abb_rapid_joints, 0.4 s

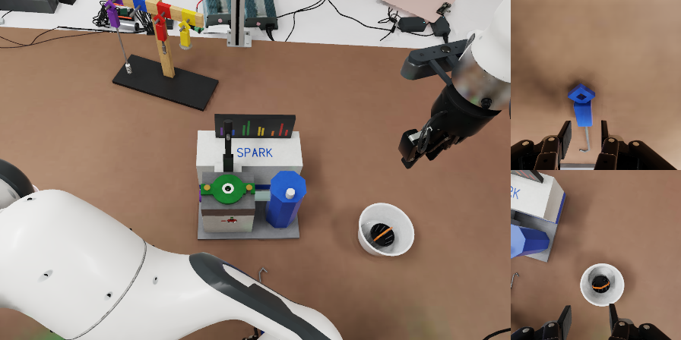R joints 50 -28 -17 -137 -7 110 17, 345 -314 324, 0 0 -100, 37 -93 0, 46. L joints -57 47 -43 -103 71 108 40, 87 -68 40, 54 7 -84, -9 100 2, 36. Camera 12 5 848, 49 -5 -87, 1 -100 7
T_ROB_R: MoveAbsJ [49.9,-27.7,-16.8,-137.0,-7.0,109.7,16.8], vmax, fine, tool0;
T_ROB_R: g_MoveTo 46.3;
T_ROB_L: MoveAbsJ [-57.1,47.2,-42.6,-103.1,70.7,107.6,40.2], vmax, fine, tool0;
T_ROB_L: g_MoveTo 36.4;

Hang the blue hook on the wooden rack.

T_ROB_R: g_MoveTo 45.8;
T_ROB_L: MoveAbsJ [-57.7,49.4,-41.3,-102.2,72.9,109.7,37.8], vmax, fine, tool0;
T_ROB_L: g_MoveTo 36.9;
